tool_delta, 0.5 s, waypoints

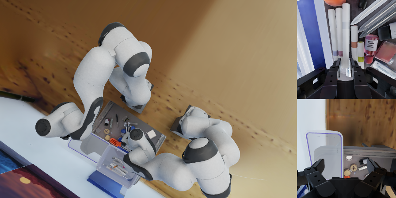R -420 1034 -3, 0 100 0, 50 0 87, 85. L -85 1219 -163, -7 92 -38, 51 36 78, 18. Camera 1259, 0 99 16, 100 0 0

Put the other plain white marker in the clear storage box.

R500500499500501500501 L499500500500501501482
